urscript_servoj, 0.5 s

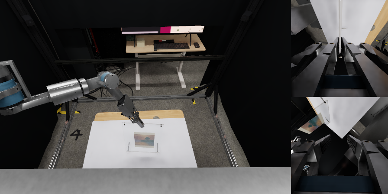R joints 90 -71 -79 -34 87 89 -7, 199 -222 159, 16 91 -37, -75 -13 -65, 49. L joints -159 -85 -3 58 83 66 -135, 448 21 330, -16 -45 -88, 99 -5 -16, 5. Torso joints 264. Base. Camera 51 1 1054, 64 0 -77, -1 -100 0
servoj([1.5670, -1.2321, -1.3764, -0.5980, 1.5214, 1.5503, -0.1179]) # right
rq_move(121) # right
servoj([-2.7690, -1.4832, -0.0592, 1.0103, 1.4516, 1.1437, -2.3598]) # left
rq_move(240) # left
set_torso([0.264])
set_base([0.000, 0.000, 0.0000])

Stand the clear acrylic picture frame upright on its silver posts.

rq_move(119) # right
servoj([-2.7372, -1.4573, -0.0972, 1.0208, 1.4904, 1.1378, -2.4209]) # left
rq_move(255) # left
set_base([0.000, 0.000, 0.0002])
